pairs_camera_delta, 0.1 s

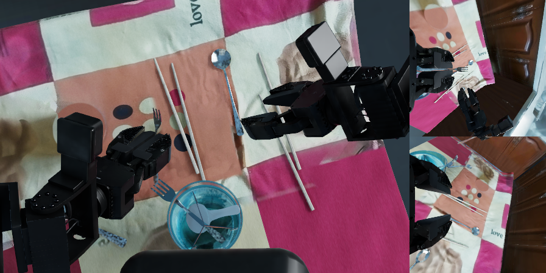R 88 -43 989, -63 0 78, 62 -60 51, 51. L -77 4 876, 42 -45 79, 91 27 -32, 5. Camera 1143, 0 -18 -98

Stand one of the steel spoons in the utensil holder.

R: position x=-14 y=-43 z=+32 rotation rx=-3.2 ry=+10.0 rz=+3.8 grip=+1 | L: position x=+32 y=+50 z=-6 rotation rx=+7.8 ry=+2.0 rz=+8.3 grip=-5
